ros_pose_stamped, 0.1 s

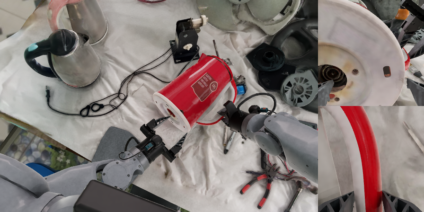R 401 -122 94, 28 49 -83, -41 -72 -56, 24. L 300 9 134, 86 -42 -27, -44 -90 -1, 75. Camera 97 -5 942, 30 11 -95, 34 -94 0
right_pose: {position: {x: 0.4012, y: -0.1224, z: 0.0936}, orientation: {x: -0.924, y: 0.246, z: -0.074, w: 0.283}}
right_gripper: {position: 0.0241}
left_pose: {position: {x: 0.2998, y: 0.0090, z: 0.1343}, orientation: {x: 0.776, y: -0.183, z: 0.589, w: 0.135}}
left_gripper: {position: 0.0746}

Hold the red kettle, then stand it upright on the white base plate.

right_pose: {position: {x: 0.4013, y: -0.1223, z: 0.0936}, orientation: {x: -0.924, y: 0.246, z: -0.074, w: 0.282}}
right_gripper: {position: 0.0000}
left_pose: {position: {x: 0.2513, y: 0.0413, z: 0.1486}, orientation: {x: 0.789, y: -0.190, z: 0.568, w: 0.132}}
left_gripper: {position: 0.0753}
